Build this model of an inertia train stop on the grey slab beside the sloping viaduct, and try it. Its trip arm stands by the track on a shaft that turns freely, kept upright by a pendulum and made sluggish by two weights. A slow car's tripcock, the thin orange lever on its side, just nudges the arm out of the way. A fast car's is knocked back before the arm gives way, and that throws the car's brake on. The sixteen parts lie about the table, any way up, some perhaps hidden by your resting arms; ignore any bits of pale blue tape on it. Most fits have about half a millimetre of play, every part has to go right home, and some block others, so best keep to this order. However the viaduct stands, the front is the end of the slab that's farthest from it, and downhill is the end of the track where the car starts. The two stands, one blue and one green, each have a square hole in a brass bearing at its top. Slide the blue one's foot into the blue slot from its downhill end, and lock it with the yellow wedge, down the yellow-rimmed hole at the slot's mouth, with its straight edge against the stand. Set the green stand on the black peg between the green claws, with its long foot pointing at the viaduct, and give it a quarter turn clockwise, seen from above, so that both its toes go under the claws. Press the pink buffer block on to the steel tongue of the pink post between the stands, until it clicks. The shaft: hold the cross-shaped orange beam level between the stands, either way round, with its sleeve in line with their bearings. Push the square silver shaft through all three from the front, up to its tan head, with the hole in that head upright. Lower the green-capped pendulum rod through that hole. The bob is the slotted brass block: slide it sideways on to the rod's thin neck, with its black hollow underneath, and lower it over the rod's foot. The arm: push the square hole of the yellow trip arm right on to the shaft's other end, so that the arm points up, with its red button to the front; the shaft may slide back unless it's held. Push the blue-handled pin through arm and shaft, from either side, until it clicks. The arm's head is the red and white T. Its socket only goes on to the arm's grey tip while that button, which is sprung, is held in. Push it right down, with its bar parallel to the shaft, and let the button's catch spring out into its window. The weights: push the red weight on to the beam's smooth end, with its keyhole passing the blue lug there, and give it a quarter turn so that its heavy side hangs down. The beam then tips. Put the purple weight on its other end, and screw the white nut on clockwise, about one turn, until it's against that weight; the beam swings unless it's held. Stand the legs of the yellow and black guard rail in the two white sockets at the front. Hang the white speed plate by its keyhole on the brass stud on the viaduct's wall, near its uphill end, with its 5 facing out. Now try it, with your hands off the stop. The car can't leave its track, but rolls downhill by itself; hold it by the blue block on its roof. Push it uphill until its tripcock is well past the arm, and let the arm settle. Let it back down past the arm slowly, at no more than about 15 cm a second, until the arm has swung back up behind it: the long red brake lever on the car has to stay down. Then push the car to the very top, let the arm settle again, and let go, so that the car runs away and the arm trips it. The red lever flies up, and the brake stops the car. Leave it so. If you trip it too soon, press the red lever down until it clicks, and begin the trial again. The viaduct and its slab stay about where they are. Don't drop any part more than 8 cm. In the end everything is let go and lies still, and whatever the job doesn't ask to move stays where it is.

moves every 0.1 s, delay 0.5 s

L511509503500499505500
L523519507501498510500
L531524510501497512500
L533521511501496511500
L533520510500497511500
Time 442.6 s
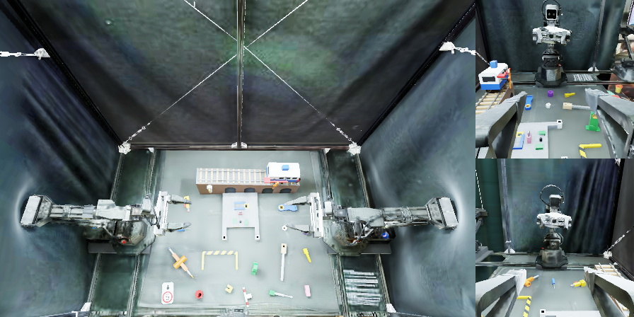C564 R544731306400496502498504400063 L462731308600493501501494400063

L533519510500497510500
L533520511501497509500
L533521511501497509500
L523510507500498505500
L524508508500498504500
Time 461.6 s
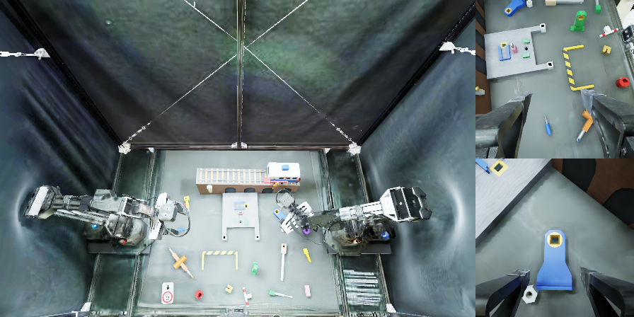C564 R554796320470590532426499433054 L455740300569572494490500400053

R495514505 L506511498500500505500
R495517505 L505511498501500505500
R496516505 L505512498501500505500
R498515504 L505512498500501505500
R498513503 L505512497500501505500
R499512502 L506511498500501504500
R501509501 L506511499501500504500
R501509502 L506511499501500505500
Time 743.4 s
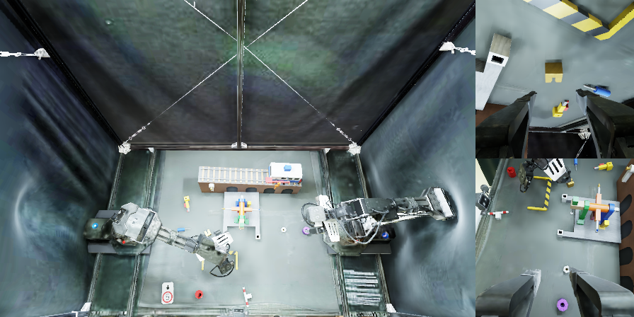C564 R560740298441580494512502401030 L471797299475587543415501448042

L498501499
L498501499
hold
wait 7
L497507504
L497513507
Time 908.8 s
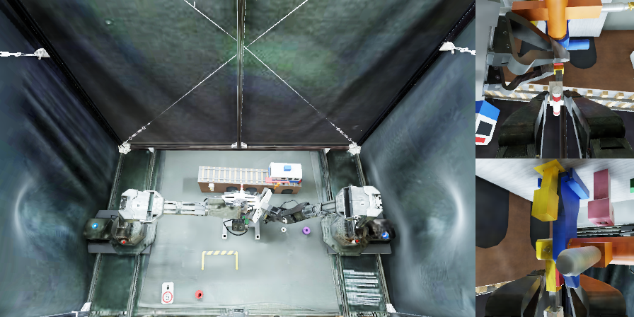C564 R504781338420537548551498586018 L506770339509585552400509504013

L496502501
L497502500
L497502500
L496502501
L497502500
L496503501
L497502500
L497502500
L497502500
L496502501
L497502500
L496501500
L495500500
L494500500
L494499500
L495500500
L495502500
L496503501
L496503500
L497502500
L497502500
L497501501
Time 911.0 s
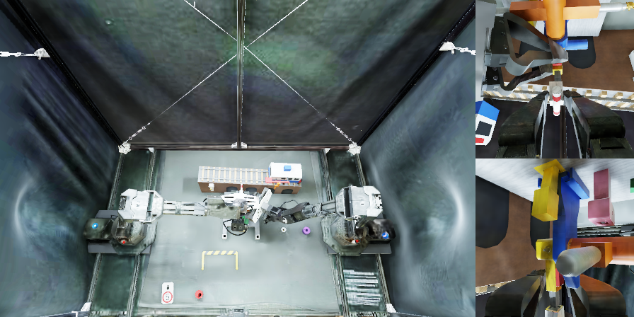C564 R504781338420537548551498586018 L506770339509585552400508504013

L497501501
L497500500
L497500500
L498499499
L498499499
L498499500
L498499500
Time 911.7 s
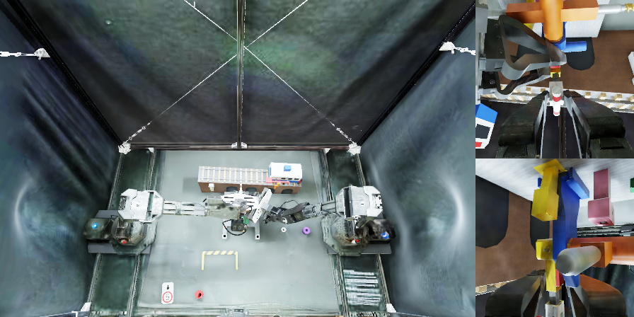C564 R504781338420536548551498586018 L505772339509584553400508504013

L498499499
L498499499
L498499499
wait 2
L499501501499500499490
L499503501
L500506500
L500508501
L500507500
L500508501
L499510500
L499508500
L499507500
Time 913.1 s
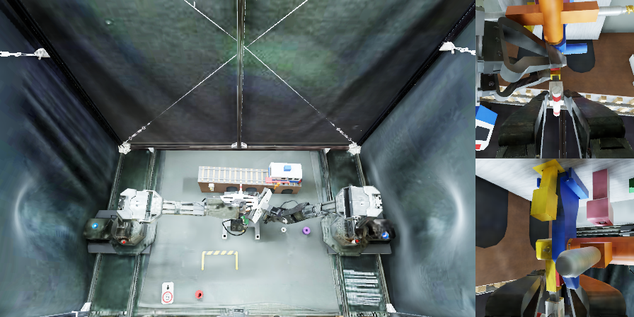C564 R504781338420536548551498586018 L505772339510585552401509504013

L499506500
L500506500
L499506500
L499506500
L499505500
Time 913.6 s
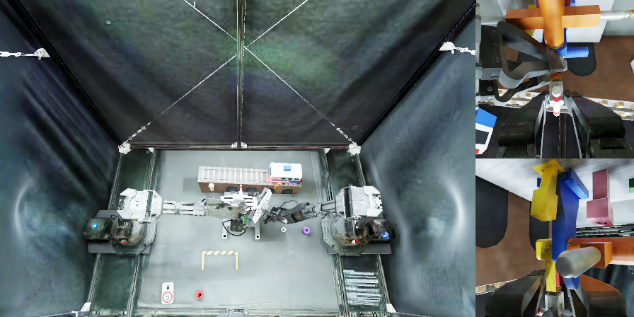C564 R504781338420537548551498586018 L505774339511585552401510504013

L499506500
L499505500
L500505501
L500504500
L500502500
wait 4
L499502500
hold
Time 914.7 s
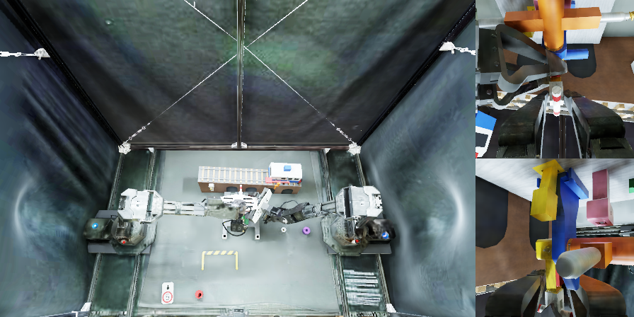C564 R504781338420537548551498586018 L505775339510585552401510504013

L499504500
L498506499
L498506499
L498505500
L498506499
L498505499
L498505499
L498505499
L498505499
L498505499
L498505499
L498505499
L498505499
L498505499
L498505499
R500500500500500500519 L498505499
R500500500500500500519 L498505499
R500500500500500500513 L499505499
L499505499
L498505499
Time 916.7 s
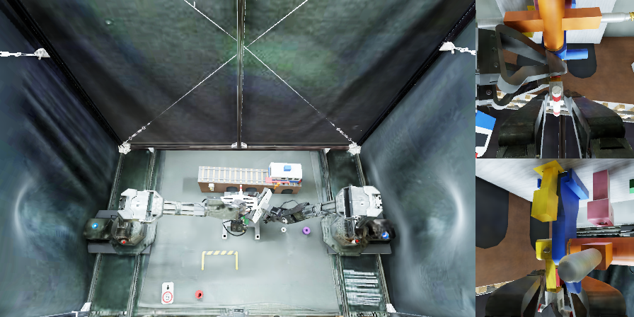C564 R504781338420537548551498586018 L505775339511585552401510504013

L498506499
L498505499
R505499497 L498505499
R509497494 L498505499
R509495493 L498505499
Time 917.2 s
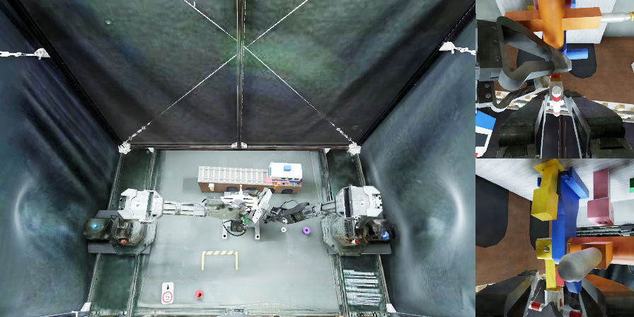C564 R504781338420536548551498586035 L505775339510585552401510504013

R508494492 L498505499
R507495492 L498505499
R507495492 L498505499
R507495492 L498505499
R507495492 L498505499
R505496493 L498505499
R503497495 L498505499
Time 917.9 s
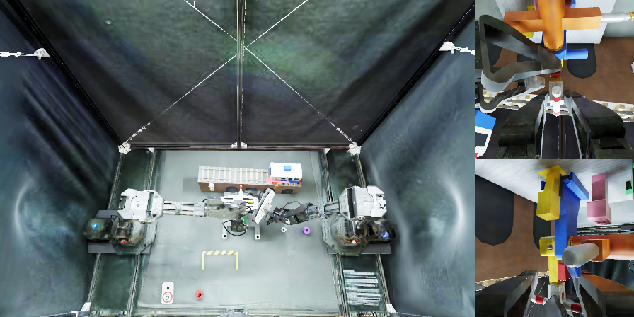C564 R507780337421537549552498586035 L505775339510585552401510504013

R502499496 L499504499
R501499496 L498505499
R500498496 L498505499
R501499497 L498505499
R501499497 L498505499
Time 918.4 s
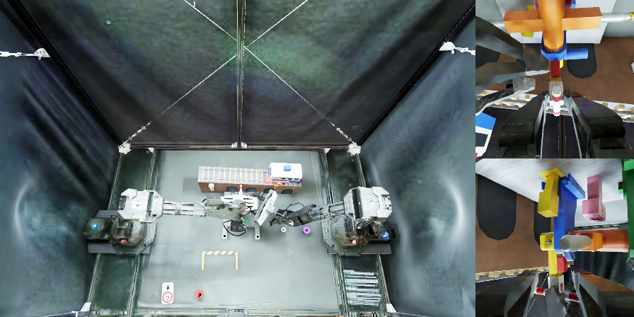C564 R510779335421537549552498586035 L505775339510585552401510504013

R501499497 L498505499
R500499497 L498505499
R500499497 L499505499
R500499497 L498505499
R500499497 L498505499
R500499497 L498505499
R500499497 L498505499
R501499498 L498505499
L499505499
L499505499
L498505499
L498505499
L499505499
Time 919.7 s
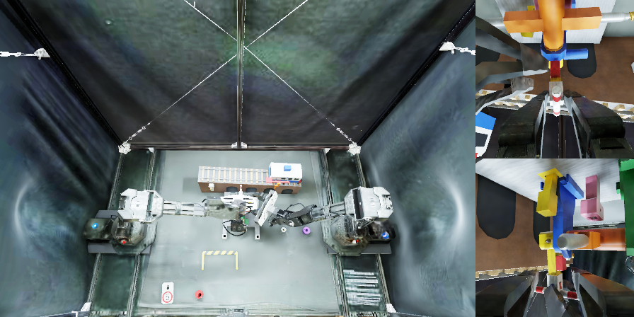C564 R510779335420536548551498586035 L505775339510585552401510504013

L499504499
L498505499
L500502499499500500514
L501497500499500500505
L501498501500500500513
L502496502501500500508
L503495502501500499506
L504494502
L505493502
L505493502
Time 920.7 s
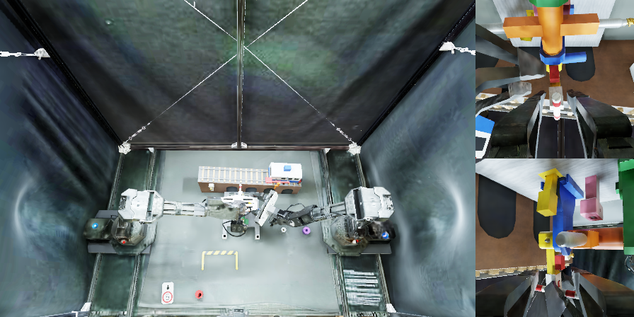C564 R510778335420536548551498586035 L505776338509585551400509503022

L505493502
L505493502
L505493502
L505493502
L505493502
L504494502
L502496501
L501497501
L501497501
L501498501
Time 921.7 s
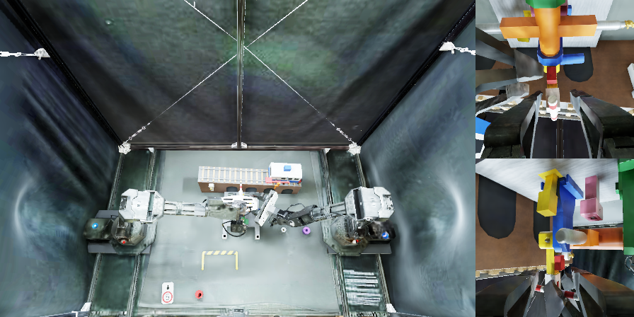C564 R511778335420537548551498586035 L505776338508585551400508503029

L501498501
L501498501
L501498501
L501498501
L501498501
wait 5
L498487493
L497475486
L492472474499506502500
L488475463498511503500
L491484470498509502500
L486496469497512505500
L481503466497517507500
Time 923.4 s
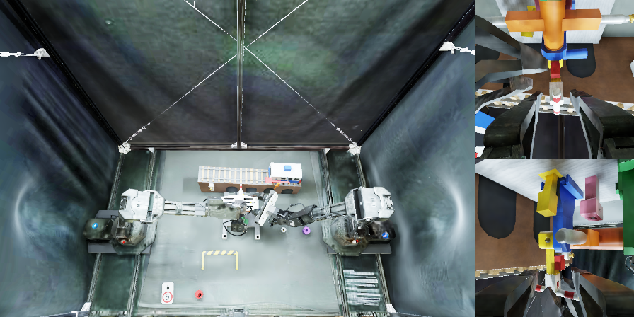C564 R511778335420537548551498586035 L505774339509585552400509502029

L484503474498513505500
L483505469497515505506
L480508466497518507506
L477510461496521507505
L477512458496522507500
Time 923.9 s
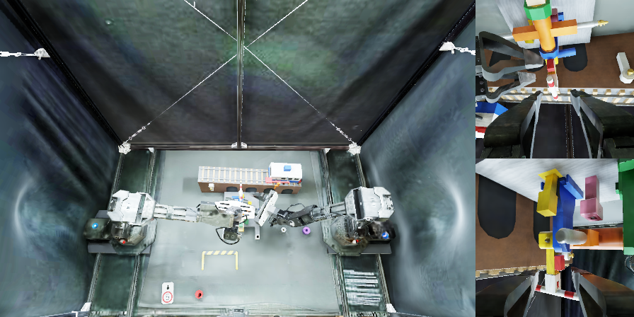C564 R511778335420537548551498586035 L502766328512587549401505516029

L476513460497523507500
L476514461497523507500
L476515460497523506500
L476516460497523506500
L476517461497523506506
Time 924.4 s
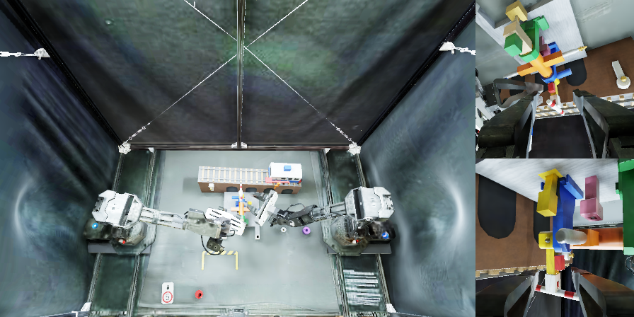C564 R511778335420537548551498586035 L495767314517590541409498542036

L476517461497523506506
L476518462497523506505
L475519462498523506500
L475519462498523505500
L475519461498523505500
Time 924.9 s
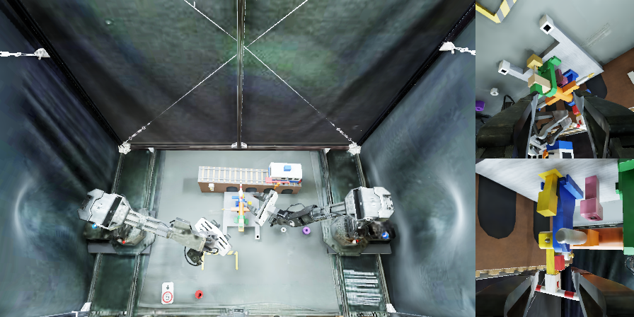C564 R511778335420537548551498586035 L487771298523593530430495571037

L475520462498523504505
L475522462498523505505
L481516475499515504500
L481517475499515504500
L478519472499518504500
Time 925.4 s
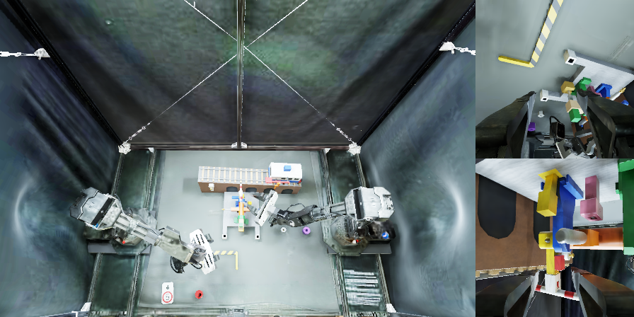C564 R511778335420537548551498586035 L479776282527595517460495591043

L481516476499514503500
L480517475499515503500
L479520472499518503500
L481518477500514503500
L480519475500514503500
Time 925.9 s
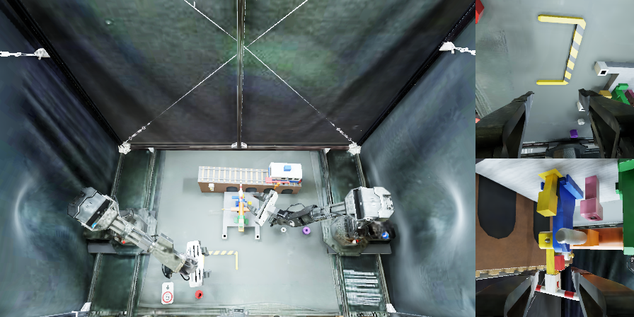C564 R511778335420537548551498586035 L474780270528596508485496599048

L480523476500515504500
L480523476500515504500
L482524482501512504500
L485523485501509503500
L486523488502508503500
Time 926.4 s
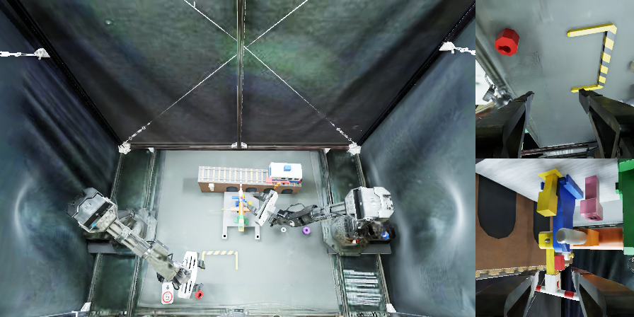C564 R511778335420537548551498586035 L468784257528596497512499599048

L487520491502507503500
L488518494502505504500
L488517494501504503500
L488517495501504503500
L487518495502505503500
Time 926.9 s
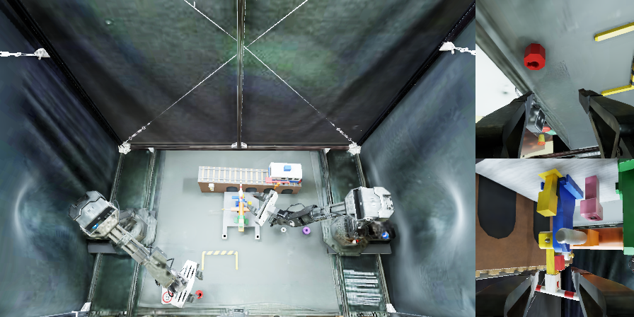C564 R511778335420537548551498586035 L464789248527596491529501596048

L488518495502505504500
L488516497502503504500
L489513499502502503500
L490511501502501503500
L490511502502500503500
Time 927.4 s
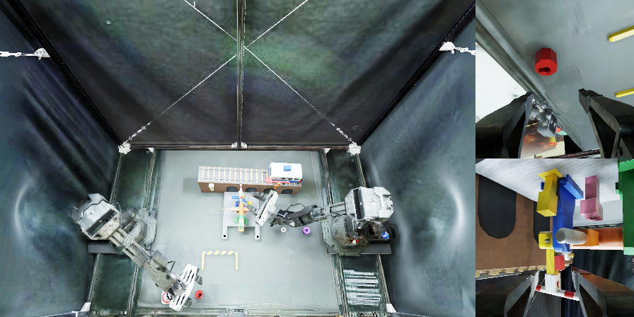C564 R511778335420537548551498586035 L463792245527596489535501594048

L491511501502500503500
L491511502502501503500
L491511502502501503500
L491511502502500503500
L491511502502500503500
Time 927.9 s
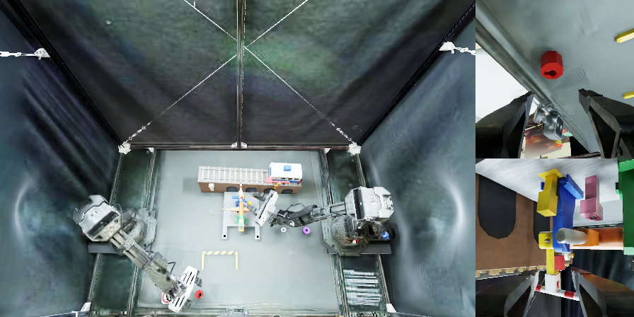C564 R511778335420537548551498586035 L462794243526596487539502592048

L491511502502500503500
L491511502502501503500
L491511502502501503500
L491511502502500503500
L491511502502500503500
L491511502502500503500
L491511502502501503500
L491511502502501503500
L491511502502500503500
L490511502502500504500
L493508502502500504500
L496505501502500503500
L497505501502501503500
L497505500
L496507500
L497507501
L496507501
L496507501
L496507501
L497507501
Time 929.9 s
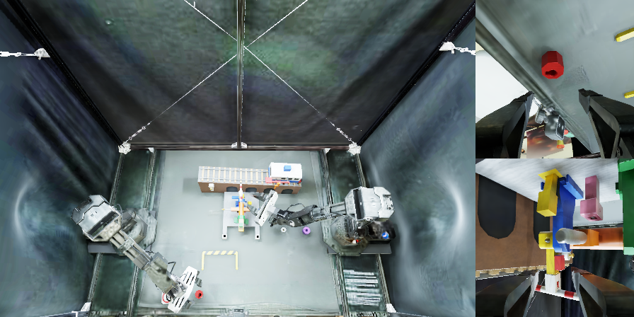C564 R511778335420537548551498586035 L462793243525596488540501592048

L497507501
L497505501
L497505501
L497505501
L497505501
L497505501
L497505501
L498504501
L498502500
L498502501
hold
L499511500
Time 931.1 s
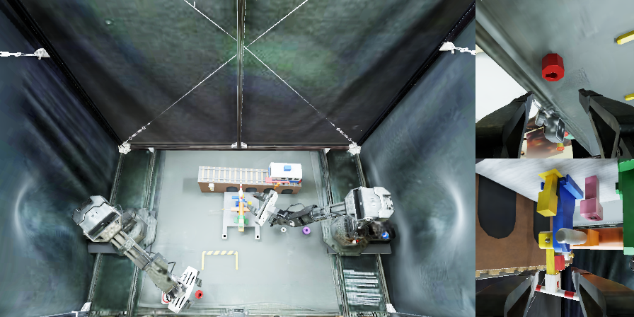C564 R511778335420537548551498586035 L462794243524596488540501592048

L499519499
L497521500
L498520501
L498518501
L499516501
L498514502
